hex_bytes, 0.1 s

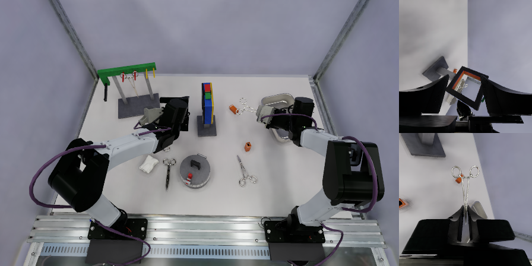R 258 744 542, -62 42 67, 31 -65 69, 9. L -62 689 532, 0 46 89, 5 -88 46, 82. Camera 854, -1 85 52, 100 1 0

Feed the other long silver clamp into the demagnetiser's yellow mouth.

85382284582488F6E1FFF7C98078307F97FA7FE083
